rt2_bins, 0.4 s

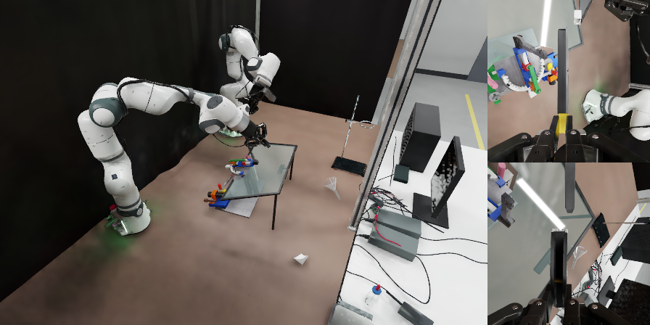R 503 -85 419, 40 56 -73, 41 60 68, 16. L 327 42 452, -15 -68 -72, -15 -70 69, 11. Camera 954 -1103 1122, -39 70 -60, 88 48 0

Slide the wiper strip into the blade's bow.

0 129 128 128 128 128 128 255 128 128 128 129 128 128 255
